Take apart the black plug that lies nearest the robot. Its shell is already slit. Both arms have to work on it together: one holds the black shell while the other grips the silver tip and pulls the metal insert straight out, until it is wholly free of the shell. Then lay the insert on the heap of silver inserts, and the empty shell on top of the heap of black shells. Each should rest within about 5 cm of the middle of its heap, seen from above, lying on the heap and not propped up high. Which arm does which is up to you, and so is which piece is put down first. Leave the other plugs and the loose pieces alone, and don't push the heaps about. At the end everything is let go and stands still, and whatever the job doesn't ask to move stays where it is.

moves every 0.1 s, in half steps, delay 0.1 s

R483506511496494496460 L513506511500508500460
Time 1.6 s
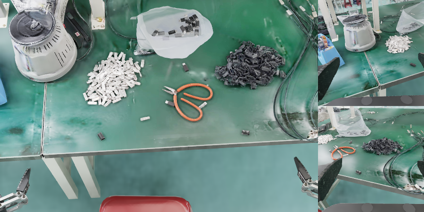C563 R581723341470528591595501531101e602732187 L425722335517531594598505480100e419735180

R469512520493488490460 L527510522498516502460
R452518533489482483460e595462559 L538518534496522504460e420468532
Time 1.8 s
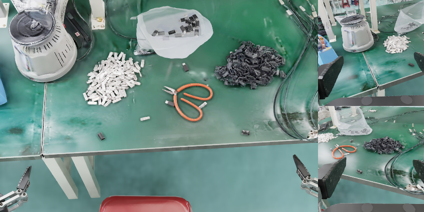C563 R579724343468530590594500533082e606732189 L426723336520531593597505477082e416734181

R444524539485480481460e614446576 L544520538496526504460e406458539
R452522529487482485461 L536522530496522504460
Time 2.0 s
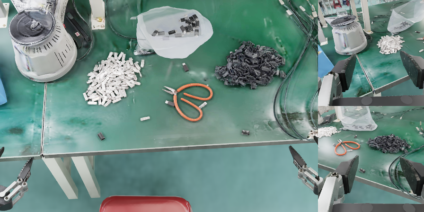C563 R574725346465536586592496539054e614728195 L430724339527532591595506469055e409731184

R454520530489482485473 L536522532496522502471
R448524535487482483488e589432597 L544520536496526502486
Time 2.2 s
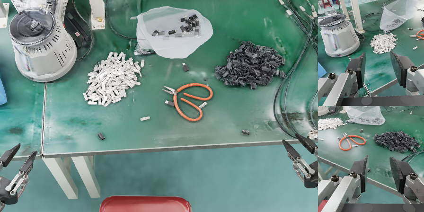C563 R569728349461542582589493545029e624724203 L434726342534534588592507461029e402728189

R454518532489484485500e583420589 L534516532498520502500e433460550
R454522530489482483500 L534518534498520502500e433452554
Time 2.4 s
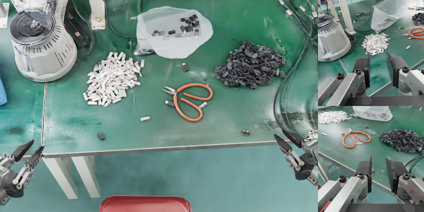C563 R564729353459547578586491551022e631718212 L438728345541535584588507454021e396726194

R450526535487480483500 L542526534494526504500
R458518532489484485500e554398605 L534522532496522504500
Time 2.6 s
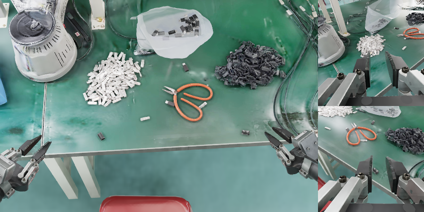C563 R559732355456553573581488557022e638710222 L442729348548536580584507447020e390722199

R460520534489484485500e542394610 L532518534498522504500
R454526538487480481500 L542522536496526504500
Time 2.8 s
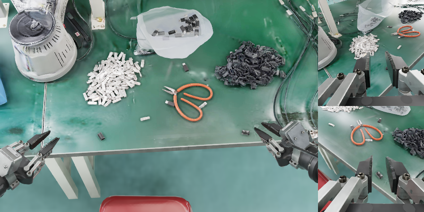C563 R554733359455557568577487562022e642702233 L446731350553538576580508440020e385719207

R462520534489484483500 L532516534496520504500
R452510539489484485500e494454612 L534516536498520502500
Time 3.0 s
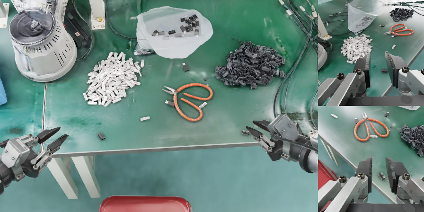C563 R550736361454564562572485568022e643698243 L450733353559539570574508433020e382717214

R448516541487480481500e493410628 L542518538498524502500
R460520540487482481500e488408613 L532516536498520504500
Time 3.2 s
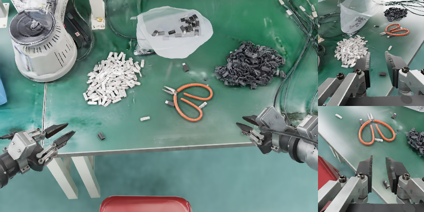C563 R544737364453567558568486572022e642695252 L454735356564540565568507427020e381717221

R455522546485480477500e473394631 L534512538498520502500
R447524553483476475500e454384644 L542518538496526502500
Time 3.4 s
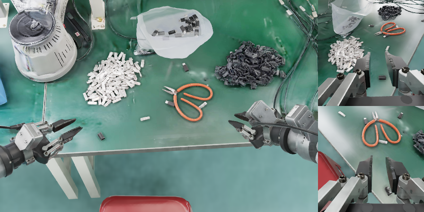C563 R540739366453571553564486576022e641689261 L457737359569542559563508422020e382718229

R457520550487480475500e451394625 L534514536498520502500
R461520556487480473500e435394625 L532512540498520502500
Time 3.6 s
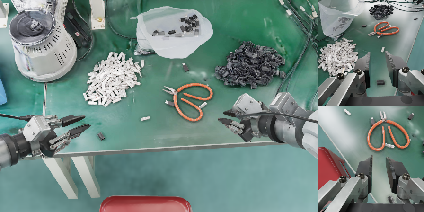C563 R534742369453576545557487581022e638681272 L461739362573543553555507417020e383720238

R461518554487480475500 L542516538498524502500
R470514542491486483500 L534512538498520502500
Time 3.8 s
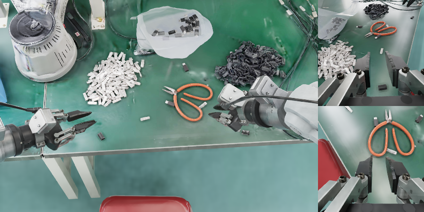C563 R529744373457582537549486586022e631672284 L465740365577544546548507413020e385721245

R468518542491486483500 L534514538498520502500
R460526542487482481500e409452583 L540518540496524504500
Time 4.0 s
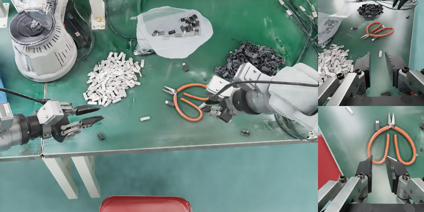C563 R525745377459586532543487589022e624666293 L468742368580545540542506409020e389722254

R460520538491486485500 L536514536496520502500
R472522542491488485500 L532512538498520502500
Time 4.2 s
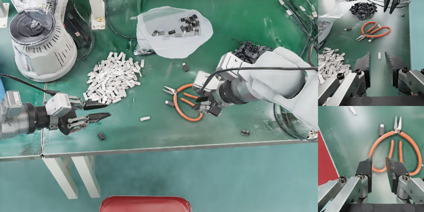C563 R520748379462589526537489592022e617663299 L471744370582547533535506407020e392722261

R470530536489486483500e399462558 L532516538498520504500
R462526536491486485500e391458556 L536514536496520502500e538468582
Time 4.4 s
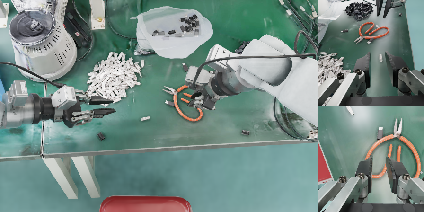C563 R516751383466592519531491595022e607660306 L475745373584548526526505404020e396721270

R488514527497492490500 L517508523498510502500e513468549
R499516524496496492500 L509510521498508504500
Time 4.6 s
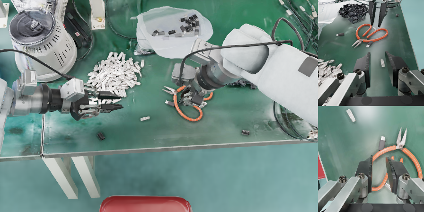C563 R512753385469594515525493597022e597656311 L479746376586548520520504402020e400718277

R491520516494494492500 L513510515498510502500
R483522513494492492500e437484521 L519508519498510500500
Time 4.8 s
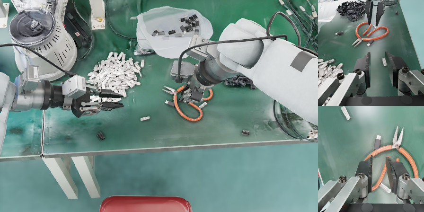C563 R512754387471595513523494597022e593655313 L479747378586549517517504402020e401716281

R489518511496494494500e445482515 L513508515498508502500
R501512514498496494500 L509506513e506470528
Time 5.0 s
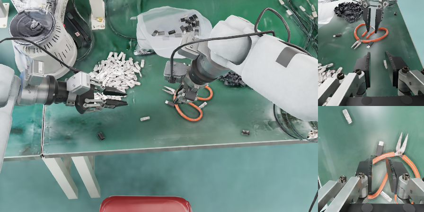C563 R509756387472595510521496598022e588655315 L481747379586549514514504401020e404715284

R497510512498496496500 L509504511500504502500e503468524
R493512510498496496500 L504510508500506504500
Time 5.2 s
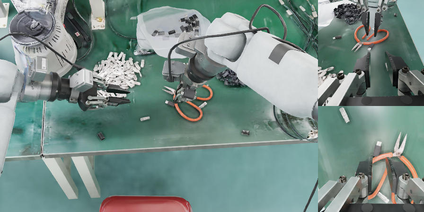C563 R509757388474596509519496598022e583654316 L483747380586549512512503401020e405712287

R492514508498496496500e462496508 L505506510500506502500
R494514508498496496500e462496508 L509504511500506500500
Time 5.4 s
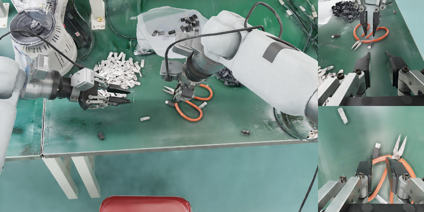C563 R508758389475596508517497598022e580654317 L483748381586550510510503401020e406710289

R502508506 L506504506
R502500506 L502502504e498486508
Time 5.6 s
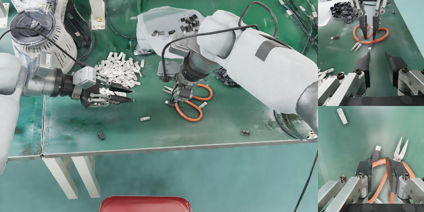C563 R507760389476597507516497599022e577654318 L484749381586550508508503400020e408710291

R502500502 Le494486504
L494504500
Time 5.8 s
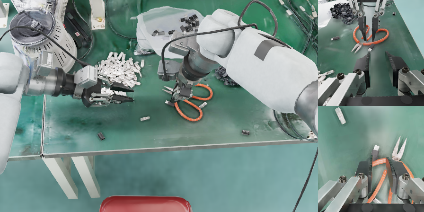C563 R507759390476597507516497599022e576654318 L484749382587549508507503400020e408709292

L496502502
hold
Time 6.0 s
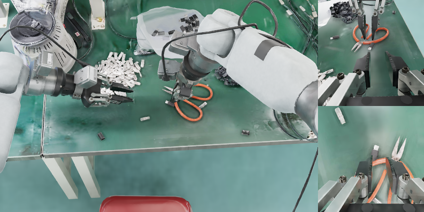C563 R507759390476597507516497599022e576654318 L484749382586550508507503400020e408708292

hold
hold
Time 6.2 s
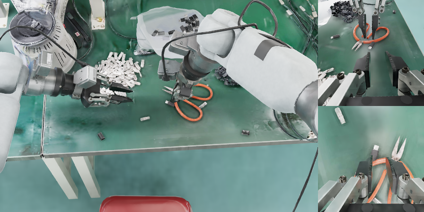C563 R507759390476597507516497599022e576654318 L484749382586550508508503400020e408708292

hold
hold
hold
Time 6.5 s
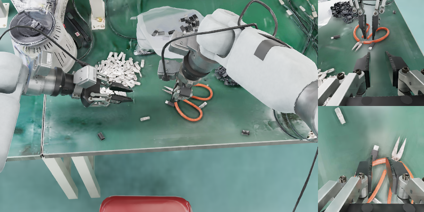C563 R507759390476597507516497599022e576654318 L484749382586550508508503400020e408708292

hold
R494506496500504500500
R488508491500508500500
R489506487
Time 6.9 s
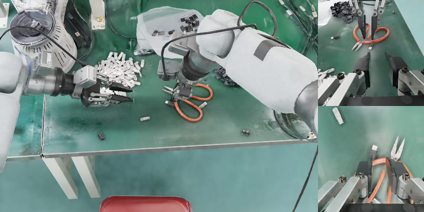C563 R507760390477597508518496598022e576654318 L484749382586550508508503400020e408708292

R494508492
R498510496e492496502
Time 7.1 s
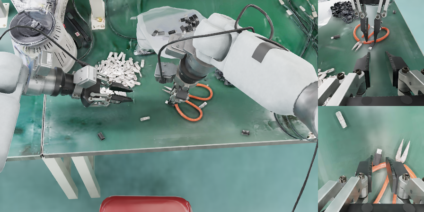C563 R506761389477597508519496598022e576654318 L484749382586550508508503400020e408708292

R496508496e488492501
R500510498
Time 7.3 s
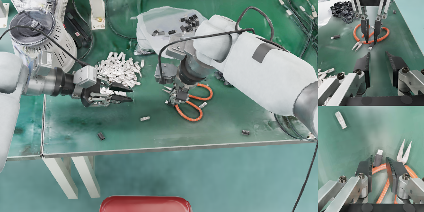C563 R505762388476597508519497598022e576654318 L484749382586550508508503400020e408708292

R500510500
R500514500
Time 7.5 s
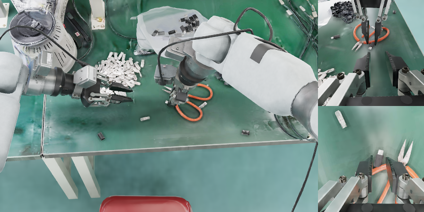C563 R505763388477597508519497598022e575653318 L484749382586550508508503400020e408708292

R500510500
R500504500
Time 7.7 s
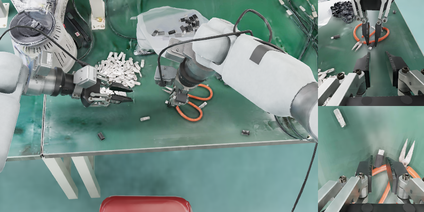C563 R506764388477597508519497598022e575654318 L484749382586550508508503400020e408708292

hold
hold
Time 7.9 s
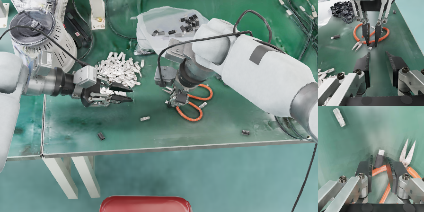C563 R506764388477597508519497598021e575654318 L484749382586550508508503400020e408708292

hold
R500502500500500500479
R500502500500500500479 L500500500
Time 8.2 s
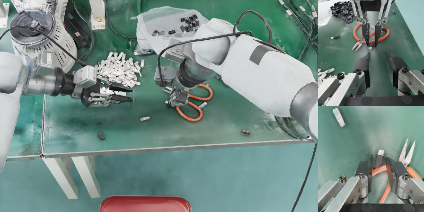C563 R505764388477597508519497598017e575654318 L484749382586550508508503400020e408708292

R500500500500500500487
R500500500500500500491
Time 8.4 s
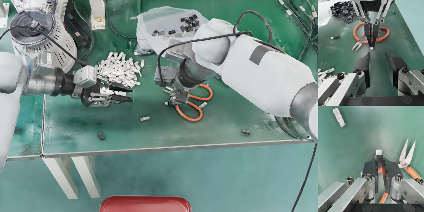C563 R505764388477597508519497598010e575654318 L484749382586550508508503400020e408708292

R500500500500500500491 Le490482501
R500500500500500500491 Le488478501
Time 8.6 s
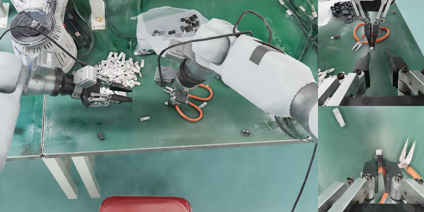C563 R505764388477597508519497598010e575654318 L484749382587549508508503400020e408707292

R490484497e488482497 L498506498
R480466497500500502491e486474495 L506500500
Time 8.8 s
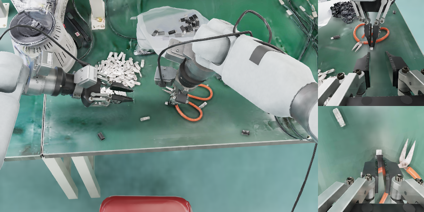C563 R505764388477597507519497598010e574654318 L484749382586550508507503400020e407706292

R480462497501492514491 L516498501
R488472495501484524491 L520500501
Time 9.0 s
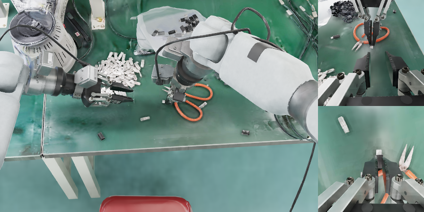C563 R503761388474596507518497598010e574652318 L484749382586551508508503400020e407706293

R498480496500484528491 L526500499
R494478496502484530491 L524500499e498484506
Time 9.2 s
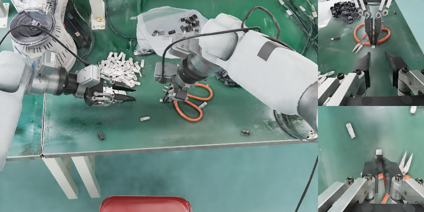C563 R502758387465594506512498599010e578652317 L486749382586550508508504400020e407706293

R494476496502484530491 L524500499e496480508
R496478494502486530491 L520504499
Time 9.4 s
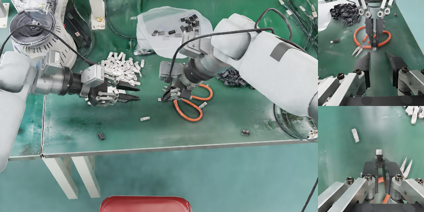C563 R501756387455589504506498600010e582654316 L489749382586550508508503400020e407705293

R494478496502486530491e538540494 L518502499
R496478496500484530491 L524500499
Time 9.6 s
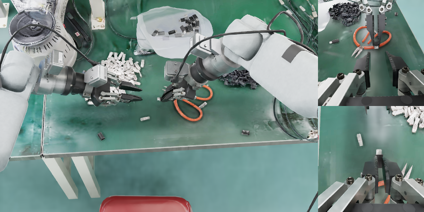C563 R501753386445584502500498600010e586657316 L490749383586550508508504400020e407704294

R498486500501492518491 L530504500
R502496506 L530510498
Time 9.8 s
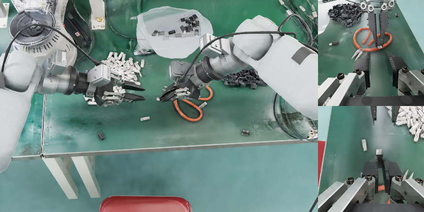C563 R500752385438578499495498600010e588661316 L492749383586550509508504400020e408704294

R498494502 L528514498
R498496500 L520512497
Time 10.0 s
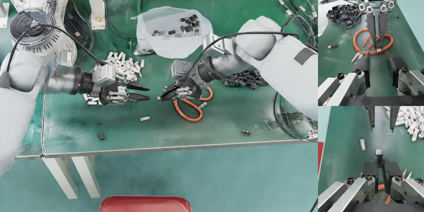C563 R501752385437578500496497600010e589661316 L495750383586550509508504400020e409705295

R498496500 L518510497e500486506
R498496500 L514510499e500486506
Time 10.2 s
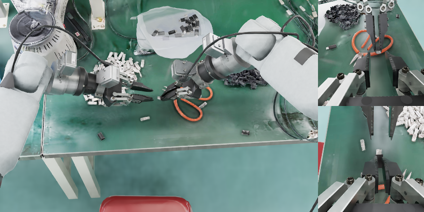C563 R500751385437578500496497600010e589661316 L497751383586550508508504400020e410705295

L512512499
L510506501
